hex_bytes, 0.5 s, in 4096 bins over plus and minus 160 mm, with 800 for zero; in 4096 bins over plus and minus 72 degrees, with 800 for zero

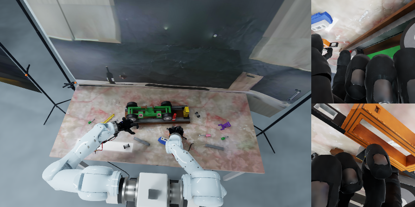R 130 1218 507, -22 97 13, -52 0 -86, 37, tips -36 -115 202, -10 -164 192, -7 -127 125, 12 -123 117, 18 -112 91. L -145 1116 490, 66 70 -29, 42 -1 91, 31, tips -12 126 211, 7 155 200, 4 121 123, 13 120 110, 28 119 94. Camera 1274, 0 84 54, 100 0 0

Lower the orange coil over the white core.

69A9C08B27D87FF786FFF8008008008008008008008008008008008008008008008CA7285C37FE803802A17800800800800800800800800800800800800800800800
